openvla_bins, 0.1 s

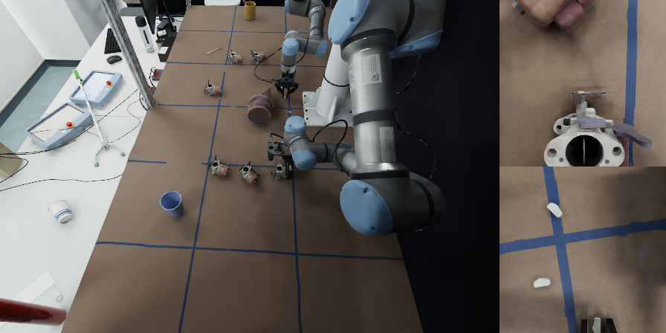R 205 -410 1492, 1 56 83, -98 -15 12, 21. L 173 21 1189, 2 56 83, 3 -83 56, 88. Camera 1017, -1 -56 -83

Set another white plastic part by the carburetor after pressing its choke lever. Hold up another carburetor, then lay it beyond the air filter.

128 128 128 128 128 128 59 128 128 128 128 128 128 255
